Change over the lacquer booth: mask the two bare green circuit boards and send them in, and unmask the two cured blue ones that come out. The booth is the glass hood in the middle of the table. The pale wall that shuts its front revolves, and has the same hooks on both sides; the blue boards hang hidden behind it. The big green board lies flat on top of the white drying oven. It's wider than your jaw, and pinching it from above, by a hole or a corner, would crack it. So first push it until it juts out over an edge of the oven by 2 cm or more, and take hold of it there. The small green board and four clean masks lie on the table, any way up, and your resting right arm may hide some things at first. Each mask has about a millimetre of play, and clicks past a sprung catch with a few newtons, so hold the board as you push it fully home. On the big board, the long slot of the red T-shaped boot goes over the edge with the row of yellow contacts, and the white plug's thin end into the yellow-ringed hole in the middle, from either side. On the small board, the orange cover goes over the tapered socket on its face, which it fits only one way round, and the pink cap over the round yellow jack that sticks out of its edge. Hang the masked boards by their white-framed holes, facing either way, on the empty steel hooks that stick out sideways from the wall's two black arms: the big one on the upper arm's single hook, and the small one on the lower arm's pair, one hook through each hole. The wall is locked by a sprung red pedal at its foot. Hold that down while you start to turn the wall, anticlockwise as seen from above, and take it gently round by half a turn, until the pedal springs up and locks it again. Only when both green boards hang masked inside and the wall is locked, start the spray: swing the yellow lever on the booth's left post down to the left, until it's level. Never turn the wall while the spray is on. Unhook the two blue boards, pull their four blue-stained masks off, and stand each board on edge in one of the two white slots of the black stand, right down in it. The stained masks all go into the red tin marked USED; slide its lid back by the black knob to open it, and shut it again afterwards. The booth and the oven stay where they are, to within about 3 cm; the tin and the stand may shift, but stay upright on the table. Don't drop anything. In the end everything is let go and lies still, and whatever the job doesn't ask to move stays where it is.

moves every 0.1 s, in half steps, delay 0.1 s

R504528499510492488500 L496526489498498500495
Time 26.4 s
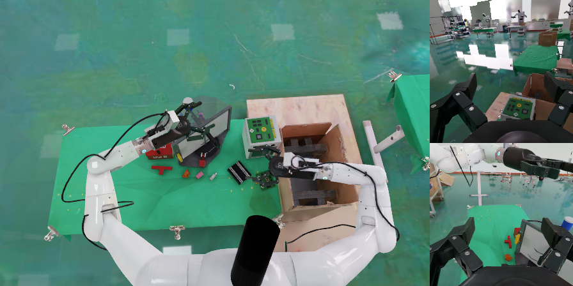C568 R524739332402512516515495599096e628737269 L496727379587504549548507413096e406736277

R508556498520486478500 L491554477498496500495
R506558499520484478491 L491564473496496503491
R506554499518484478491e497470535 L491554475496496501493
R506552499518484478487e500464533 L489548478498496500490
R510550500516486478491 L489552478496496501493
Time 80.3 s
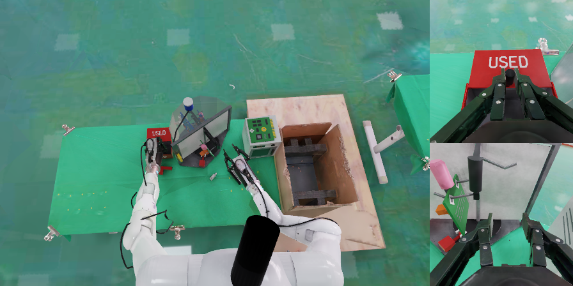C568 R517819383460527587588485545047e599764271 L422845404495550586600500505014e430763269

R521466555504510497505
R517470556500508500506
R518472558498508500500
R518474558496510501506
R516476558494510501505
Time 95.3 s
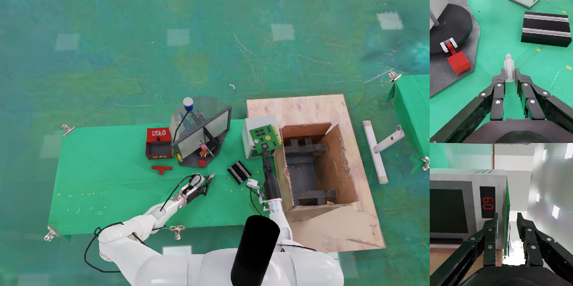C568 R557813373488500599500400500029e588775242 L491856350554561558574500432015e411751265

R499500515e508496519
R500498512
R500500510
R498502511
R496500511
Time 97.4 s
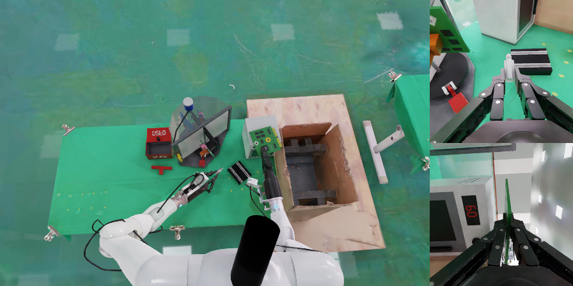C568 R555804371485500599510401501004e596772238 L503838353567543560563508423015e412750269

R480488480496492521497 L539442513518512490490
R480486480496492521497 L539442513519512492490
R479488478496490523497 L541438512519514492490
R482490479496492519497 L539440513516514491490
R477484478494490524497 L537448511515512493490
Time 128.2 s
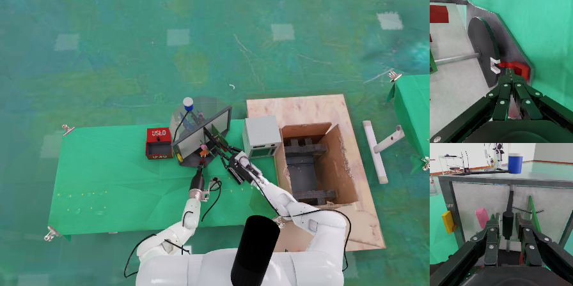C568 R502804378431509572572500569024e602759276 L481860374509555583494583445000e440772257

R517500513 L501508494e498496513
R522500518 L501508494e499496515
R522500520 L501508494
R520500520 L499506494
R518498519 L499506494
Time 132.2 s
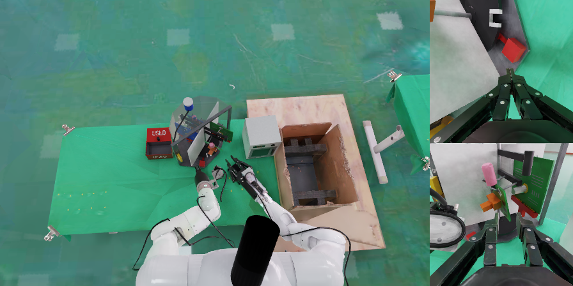C568 R515824365444516581582500557027e601767260 L475855365480578560536562431000e452768274

R503522485 L486476493479474488500
R502520487500504500500 L487472488481472485500
R498514488 L484464489483472485500
R498514488498502500500 L482458489485470485500
R502512491 L480448494487468484500e485442556
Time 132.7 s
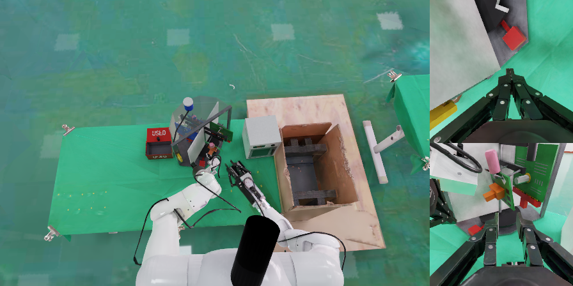C568 R515828362446516583584500555027e597770257 L472849361480589541558545432000e452757290

R502514491498504498500 L478442494487468484500e475434560
R502512491 L471434498489470486500
R500512490 L471432498493468483500
R501508496 L470430502495470483500
R500504498 L468430502495470483500
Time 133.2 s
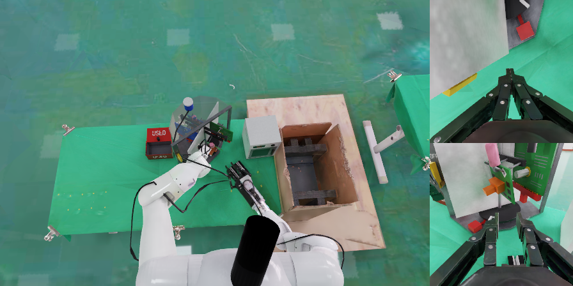C568 R515831360448518583585500553027e596771255 L467833360487596526584525451000e443739302

L471432508495468483500
L469436510495468483500
L471438516497468482500
L469440518497466482500
L474442522498466482500e464438503
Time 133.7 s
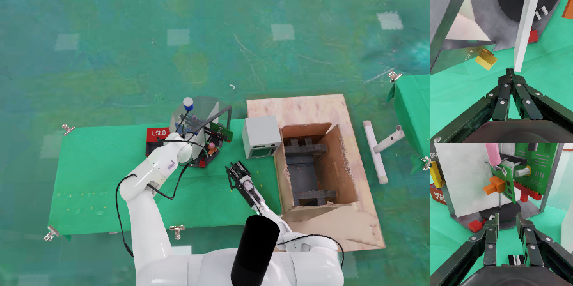C568 R515831360448518583585500553027e596771255 L461818362497598519597507477000e433724306

L476444523498466482500e464440501
L483448528501468484500
L489454529501468484500
L496470519500482490500
L498478519501486494500e490464502
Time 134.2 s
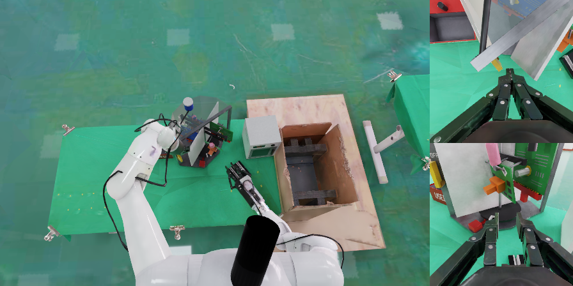C568 R515831360448518583585500553027e596771255 L459807368507598519600492503000e428714306

L506480519500484492500e492462502
L501482516501488494500
L498490511501490496500
L500490512501490496500
L503490514500490498500e500474502
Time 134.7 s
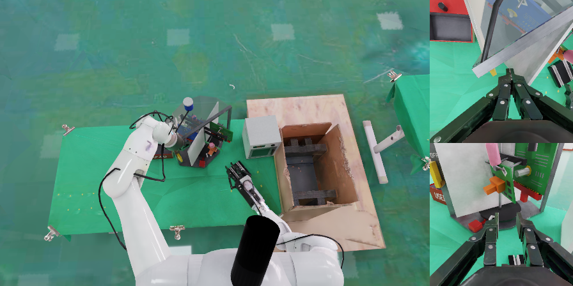C568 R515831360448518583585500553027e596771255 L461804372512597520598485513000e427709307

L505492513500492498500e501470504
L507492513502494498500
L500496510502492498500
L502496510500492498500
L502496510499492496500
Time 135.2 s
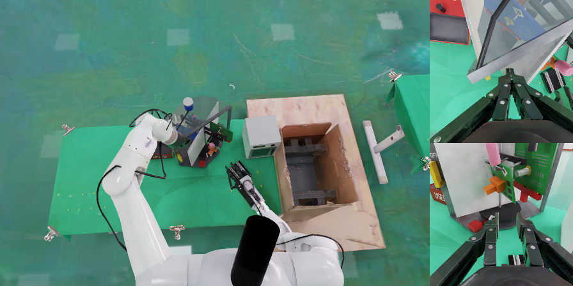C568 R515831360448518583585500553027e596771255 L462803375513597521596482520000e428706307

L503494505e500486500
L498494502e496486499
L494496499
L494498499
L494498499
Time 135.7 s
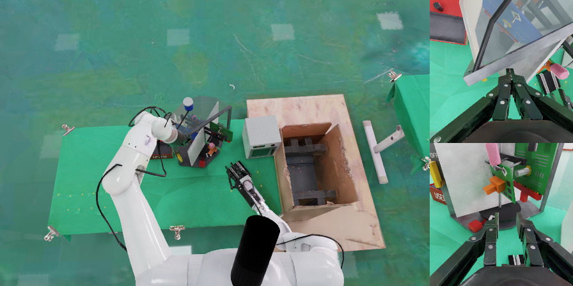C568 R515831360448518583585500553027e596771255 L463802376515597522596481522000e428705308

L494498499
L496498499
L496500499
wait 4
L511510492
L521522484
L523522483
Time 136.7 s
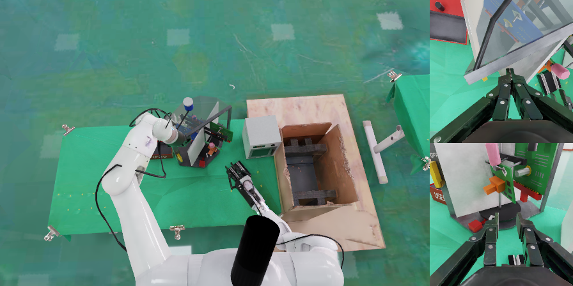C568 R515831360448518583585500553027e596771255 L465804375514597522596481522000e428705307

L516514489
L517506493
L518506490
L526504489e502486502
L532504486e505484503
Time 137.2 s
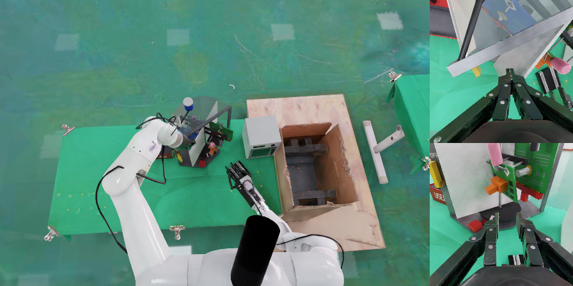C568 R515831360448518583585500553027e596771255 L468806372513597522596482523000e428706308

L546498485
L554498485
L561500488
L561500490
L563500490
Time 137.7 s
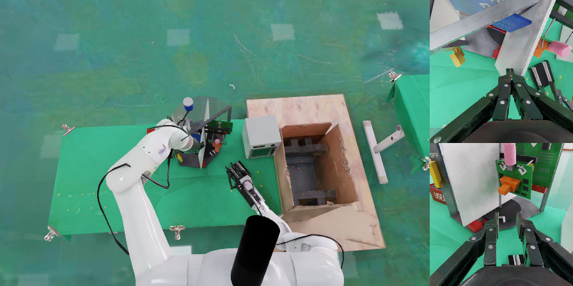C568 R515831360448518583585500553027e596771255 L480806369514597522596481523000e432704310

L564502492
L564502493
L566502493e544488514
L564502504511502494500e511498504
L565502512520502488500
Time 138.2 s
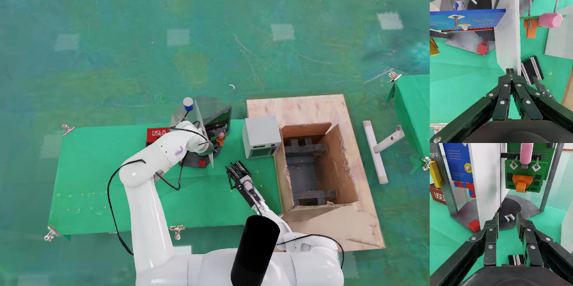C568 R515831360448518583585500553027e596771255 L496806368515596525595479522000e440704313

L559504519516502491500
L552504526509502494500
L554500534505502495500
L550502537
L549500541511500492500
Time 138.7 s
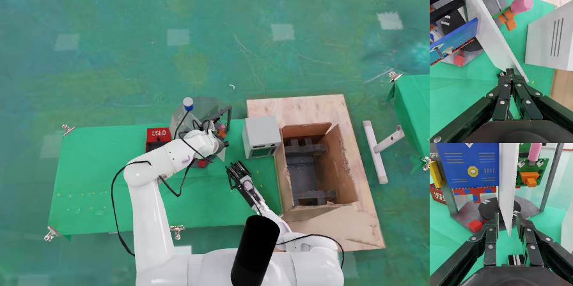C568 R515831360448518583585500553027e596771255 L507807376519592533594473519000e443708313

L547500544520500486500
L536502548516502491500
L526504550509500494500
L527500554515500491500
L525500554520500486500
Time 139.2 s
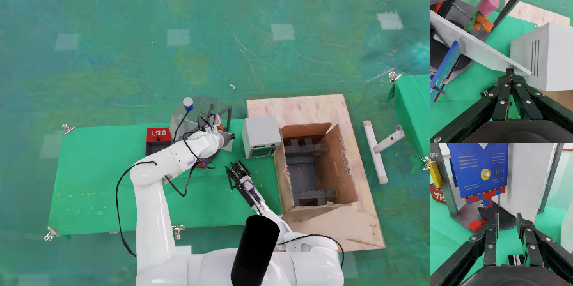C568 R515831360448518583585500553027e596771255 L516807389527585545592463515000e444714312

L515502556525502483500
L510502559529500482500
L503502556520500488500
L499500555511500494500
L496496552505492495500
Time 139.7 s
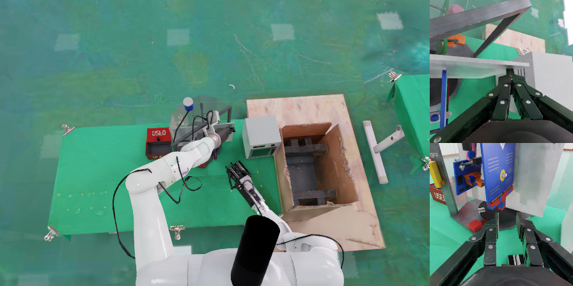C568 R515831360448518583585500553027e596771255 L517807404536572560587451506000e440723309

L498498539502486498500
L498498533502486498500
L498498529502486498500
L493502526505490497500
L496502521507494496500
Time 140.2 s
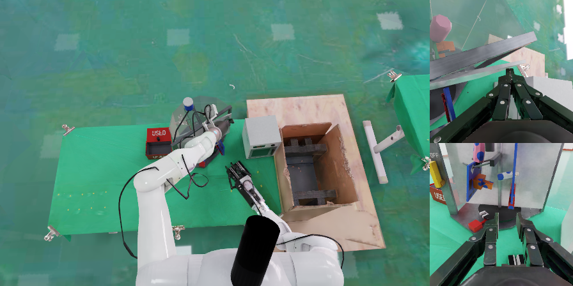C568 R515831360448518583585500553027e596771255 L516806413530569566585449515000e445725310

L493502516507496496500
L493500516509498496500
L496500509
L493502507504500499500e491504496
L494498511505500497500
